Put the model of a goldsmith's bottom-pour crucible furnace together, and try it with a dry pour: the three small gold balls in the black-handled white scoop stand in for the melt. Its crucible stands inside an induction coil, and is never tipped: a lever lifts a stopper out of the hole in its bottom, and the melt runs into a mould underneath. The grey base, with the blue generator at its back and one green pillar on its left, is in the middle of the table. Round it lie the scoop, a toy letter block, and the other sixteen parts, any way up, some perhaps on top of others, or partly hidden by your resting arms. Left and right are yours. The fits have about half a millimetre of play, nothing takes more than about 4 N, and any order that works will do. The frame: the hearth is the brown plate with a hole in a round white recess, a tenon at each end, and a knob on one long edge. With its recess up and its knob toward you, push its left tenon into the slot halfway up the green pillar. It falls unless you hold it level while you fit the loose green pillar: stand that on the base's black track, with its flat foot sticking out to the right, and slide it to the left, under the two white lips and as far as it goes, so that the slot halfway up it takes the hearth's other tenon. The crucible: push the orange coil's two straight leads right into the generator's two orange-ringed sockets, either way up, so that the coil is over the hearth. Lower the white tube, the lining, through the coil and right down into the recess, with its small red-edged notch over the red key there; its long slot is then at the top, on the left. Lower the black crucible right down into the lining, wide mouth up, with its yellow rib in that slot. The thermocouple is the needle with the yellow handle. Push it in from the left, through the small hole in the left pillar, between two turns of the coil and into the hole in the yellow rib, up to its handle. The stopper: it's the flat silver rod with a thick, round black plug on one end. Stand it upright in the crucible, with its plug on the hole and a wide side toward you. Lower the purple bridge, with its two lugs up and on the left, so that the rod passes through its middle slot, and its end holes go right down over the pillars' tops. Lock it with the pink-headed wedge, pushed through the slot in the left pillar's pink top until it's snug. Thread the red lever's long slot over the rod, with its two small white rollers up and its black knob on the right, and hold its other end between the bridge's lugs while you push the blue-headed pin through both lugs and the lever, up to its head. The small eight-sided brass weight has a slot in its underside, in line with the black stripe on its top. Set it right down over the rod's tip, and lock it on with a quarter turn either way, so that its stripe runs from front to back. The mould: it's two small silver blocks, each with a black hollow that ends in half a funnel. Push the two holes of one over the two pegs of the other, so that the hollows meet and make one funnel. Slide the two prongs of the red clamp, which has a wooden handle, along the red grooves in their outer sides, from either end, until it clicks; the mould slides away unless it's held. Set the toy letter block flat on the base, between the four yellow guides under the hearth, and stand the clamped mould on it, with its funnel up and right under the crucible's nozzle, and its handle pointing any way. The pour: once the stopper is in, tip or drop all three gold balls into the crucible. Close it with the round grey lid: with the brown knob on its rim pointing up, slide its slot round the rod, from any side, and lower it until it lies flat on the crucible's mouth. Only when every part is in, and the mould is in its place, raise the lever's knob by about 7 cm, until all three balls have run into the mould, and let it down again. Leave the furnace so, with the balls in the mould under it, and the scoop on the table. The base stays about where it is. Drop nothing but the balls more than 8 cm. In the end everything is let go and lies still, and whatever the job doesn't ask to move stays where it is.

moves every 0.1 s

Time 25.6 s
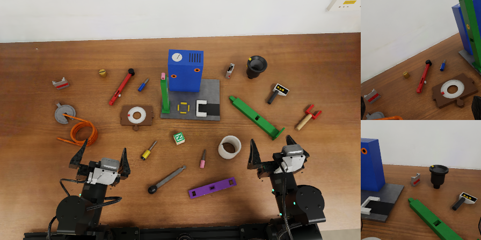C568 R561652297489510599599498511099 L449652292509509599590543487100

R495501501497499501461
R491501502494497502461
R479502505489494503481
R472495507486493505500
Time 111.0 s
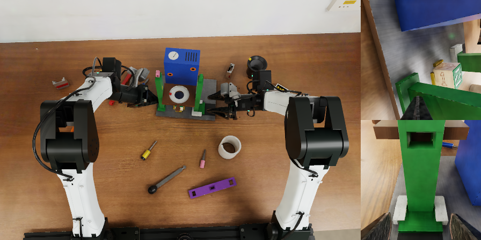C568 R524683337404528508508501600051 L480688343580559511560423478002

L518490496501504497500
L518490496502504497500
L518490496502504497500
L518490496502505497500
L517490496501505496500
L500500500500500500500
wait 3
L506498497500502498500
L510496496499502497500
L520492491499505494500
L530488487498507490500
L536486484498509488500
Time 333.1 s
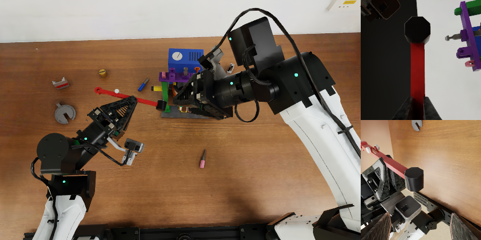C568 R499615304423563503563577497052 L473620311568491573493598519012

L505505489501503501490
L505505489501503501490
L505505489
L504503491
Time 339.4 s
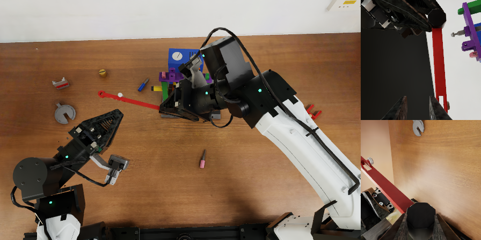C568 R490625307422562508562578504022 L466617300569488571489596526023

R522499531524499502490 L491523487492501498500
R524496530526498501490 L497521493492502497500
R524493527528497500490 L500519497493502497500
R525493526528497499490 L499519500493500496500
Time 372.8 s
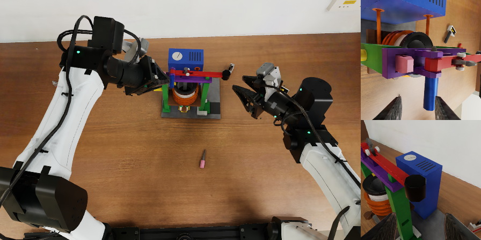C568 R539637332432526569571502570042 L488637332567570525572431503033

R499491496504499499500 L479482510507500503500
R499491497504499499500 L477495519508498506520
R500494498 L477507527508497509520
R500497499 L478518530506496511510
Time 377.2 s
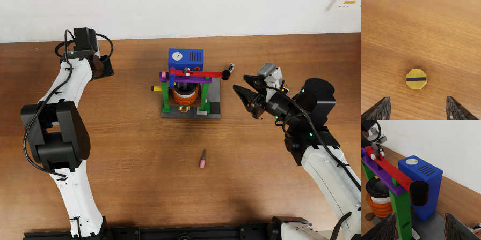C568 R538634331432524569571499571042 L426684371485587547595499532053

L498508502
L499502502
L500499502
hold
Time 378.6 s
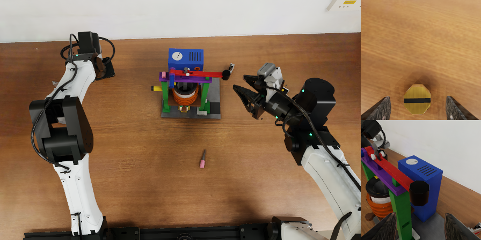C568 R538634331432524569571499571042 L424691375484587547595500532053

L497508504
L498509503
L499509502
L499507501
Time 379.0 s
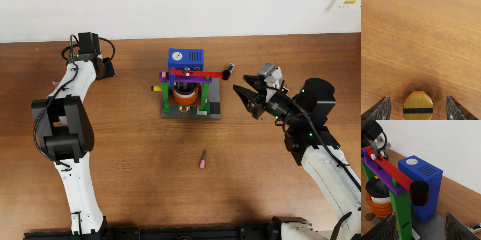C568 R538634331432524569571499571042 L423693376483587547594500533053

L500504501
L500502500
hold
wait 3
L500502500500500499460
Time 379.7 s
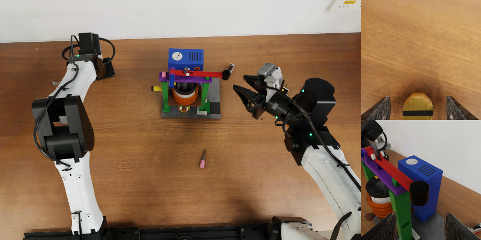C568 R538634331432524569571499571042 L423694376483587547594500533042

L500502500500500499460
L500502500499500499468
L501501499499500499477
L501501499499500499476
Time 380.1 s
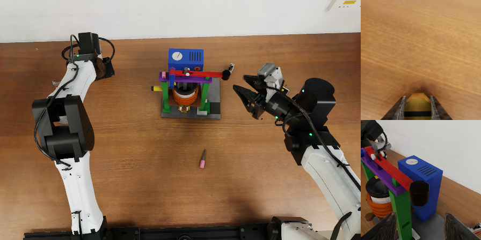C568 R538634331432524569571499571042 L423694377483586547594500533024

L501501498499500499476
L501501498
L501501499
hold
hold
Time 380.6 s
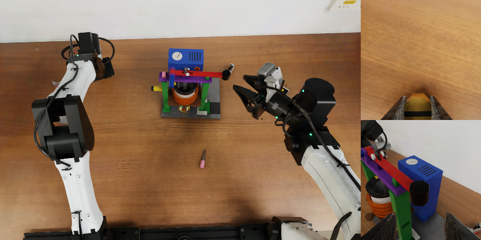C568 R538634331432524569571499571042 L423694377483587547594500533024

hold
hold
R496494505501499502512 L500495499
R493488509503497505512 L500490499
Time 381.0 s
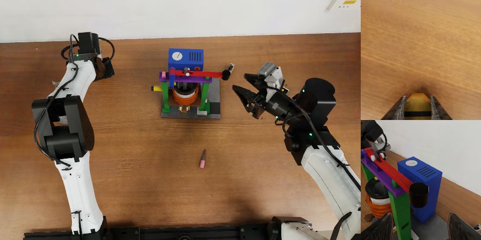C568 R538633331431522569571497571051 L423694376483587546594501533024

R486478518505494510506 L506478501501500498490
R480473525504490515500 L512466505503501497490
R477470528503486518500 L525457512508502491490
R473468524503483519500 L536451517513502486490
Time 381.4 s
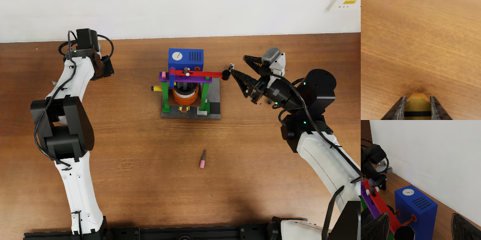C568 R535623339425503566566495575053 L425691376488589544594497533024

R471476517500481517500 L546449516514503482490
R471483512498480515500 L552443516514504480490
R475490509497483511500 L547439516515504482490
R476495507496483509500 L545434515515504482490
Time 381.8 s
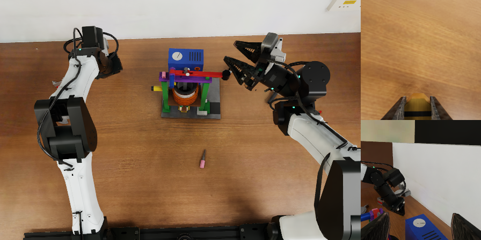C568 R529616343415488552552498585053 L437688378504588548593479530024

R476496506497483508500 L545430513516504481490
R481499506496487506500 L535437512514504486490
R483502506495488505500 L534439509513504487490
R480500506497490504500 L537440506512505486490
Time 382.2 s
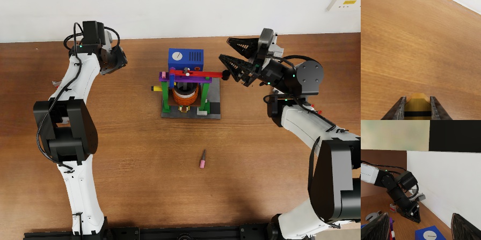C568 R525615343410483541542498591053 L445681380517583553590465527024

R475499509497491503500 L543436505512505483490
R479501508496493503500 L536439505512505487490
R481500508498495502500 L535438504512505487490
R484500509498497502500 L537436501511506486490
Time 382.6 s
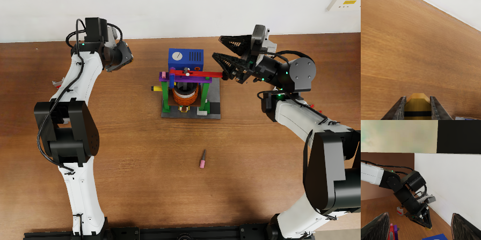C568 R521614344408482535536500593053 L453676381529579555585453523024

R483500510 L542432499511506483490
R486501509 L536437499511506486490
R488502511 L535436499511506487490
R490502511 L537435495510507485490
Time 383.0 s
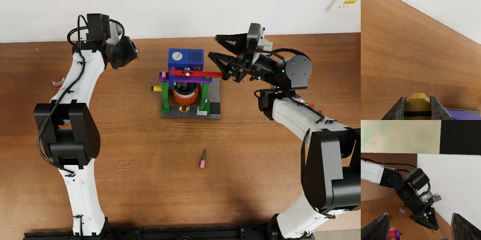C568 R518614344407481533534500594053 L461669381540573555579442519024

R491502510 L541432493510508483490
R492502510 L535436494510507486490
R493502510 L535436492510507487490
R493502510 L536434489509508485490
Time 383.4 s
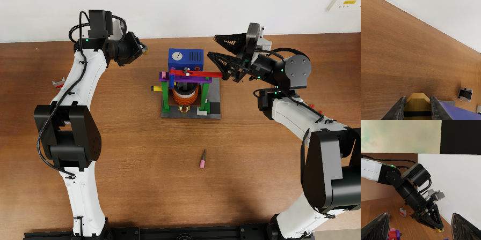C568 R518614344407482533533500594053 L469662380551566555572432515024

R493502510 L541431485508510483490
R495502508 L534438486508508486490
R498501505 L533438486508508487490
R499499503 L534435482508509486490
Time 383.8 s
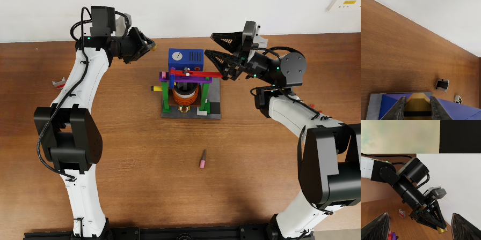C568 R517614346408481534534502594053 L477655378562559552564424511024

L538432478507511484490
L532439480507510487490
L531440479506510487490
L532438476506511486490
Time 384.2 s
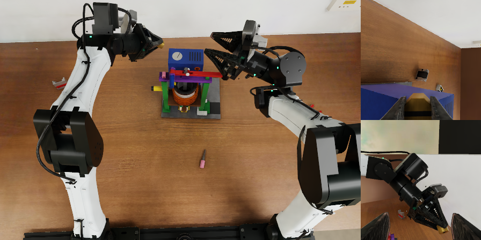C568 R516614346408481534534502594053 L484648375571552547555417507024

L535432472506512484490
L529435476507510487490
L529435473507511487490
L529436470506512486490
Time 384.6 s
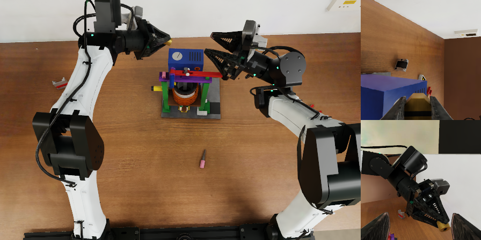C568 R516614346408481534534502594053 L491640371580543542546411504024

L531434465504514485490
L532434462504515485490
L530434461504515485490
L526437462504514487490
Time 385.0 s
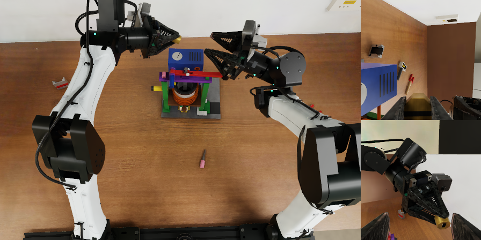C568 R516614346408481534534502594053 L498631365589533533535406502024

L521442464504513488490
L518447467505511490490
L516451470505510491490
L514455472505508493490
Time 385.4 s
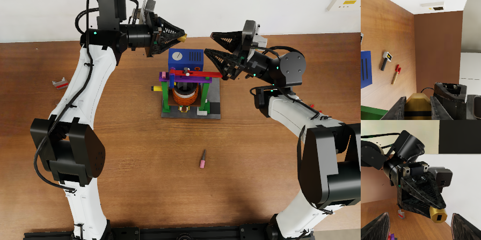C568 R516614346408481534534502594053 L501624361593526526527404501024

L513459473505508494490
L511461474505507495490
L511462475505507495490
L511461475505507495490
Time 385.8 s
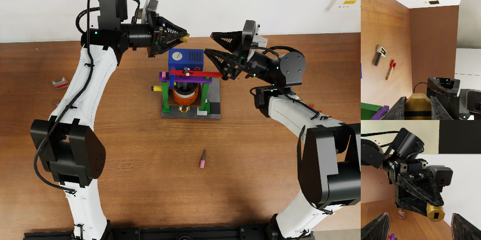C568 R516614346408481534534502594053 L503623359594524522524403501024

L511460474505507495490
L510460475506507495490
L508461477507506496490
L507462479507505496490
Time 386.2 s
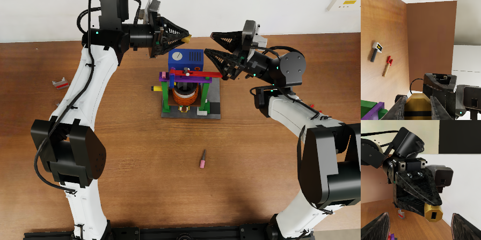C568 R516614346408481534534502594053 L504622358595523520523403502024

L506463480507504497490
L506464480507504497490
L506463480508504497490
L505467482507503497490
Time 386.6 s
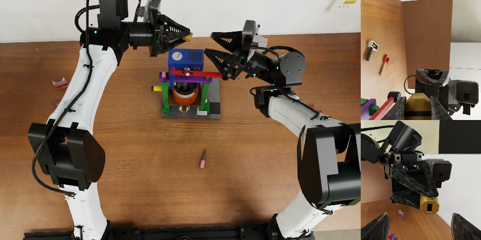C568 R516614346408481534534502594053 L505616355596520519521402498024

L504478488505502498490
L501494494
L500508501
L500513504496500501490
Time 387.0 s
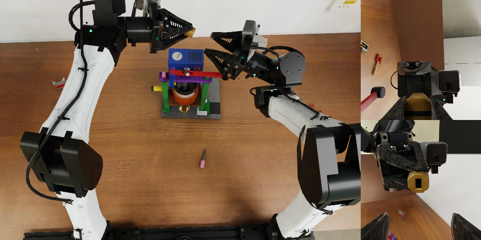C568 R516614346408481534534502594053 L506610352597517518519402493024

L500511504
L500510504
L500508505
L500508505
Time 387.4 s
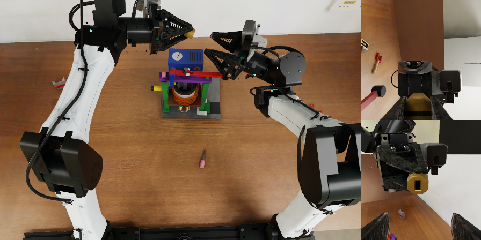C568 R516614346408481534534502594053 L506610352597518517519402494024

L500508504
L500506504
L500502502
hold
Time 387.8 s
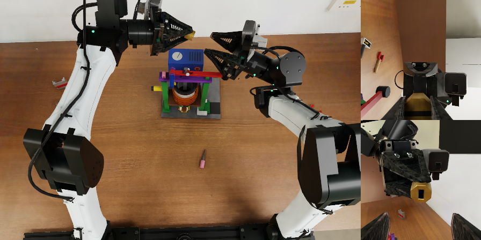C568 R516614346408481534534502594053 L506613352597519517520402496024

L499497501
L499497501
L500497501
L500497500
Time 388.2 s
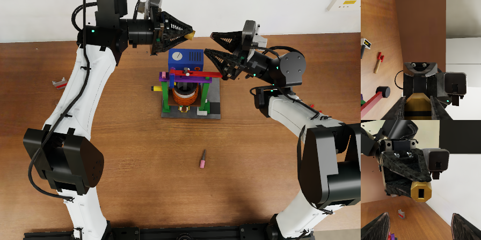C568 R516614346408481534534502594053 L506612352597519517520402496024

L499498500
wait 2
R495499502
R490498504
R483495507
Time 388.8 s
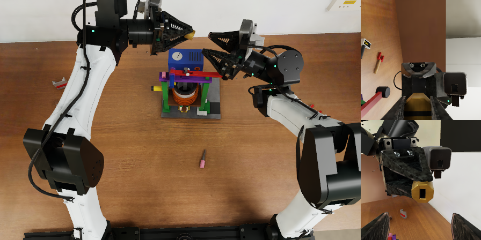C568 R515614347407482533533503594053 L506612353597519517520402496024

R481493509
R484492510502503501500
R489493510502504501500
R492494509502504501500
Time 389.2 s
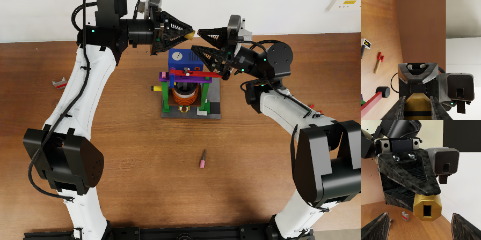C568 R508613348407482532531504595053 L506612353597519517520402496024

R493495509502504501500
R493496508502503501500
R494496508502503501500
R494496508502503501500
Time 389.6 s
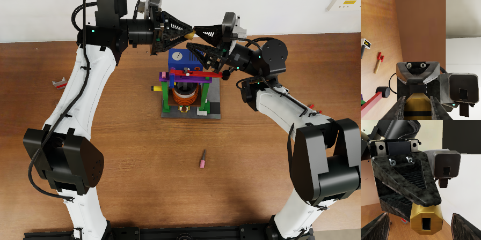C568 R505612350407482532532504595053 L506612353597519517520402495024

R496496507502503501500
R497496506501503501500
R498497505501503501500
R499497505501503501500
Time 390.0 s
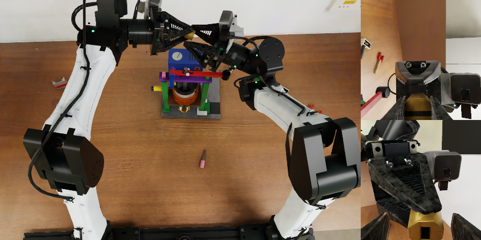C568 R503612350407482532532504595053 L506612353597519517520402495024

R500498505501503500500
R501498505
R501497504502502501500
R501496503503502501500
